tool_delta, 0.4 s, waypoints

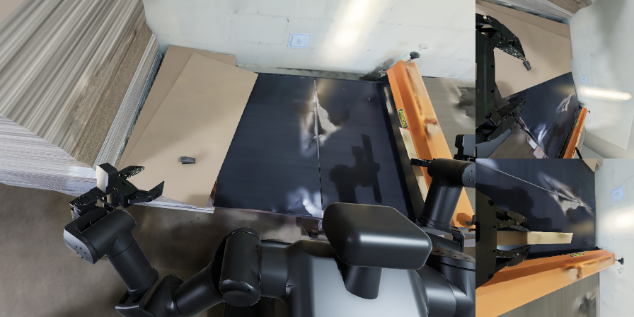R 807 827 384, 6 83 56, 100 0 -10, 37. L -293 695 274, 46 57 68, 83 -1 -56, 95. Camera 1054, 0 90 43, 100 0 0

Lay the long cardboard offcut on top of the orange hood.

R502642506499501502477
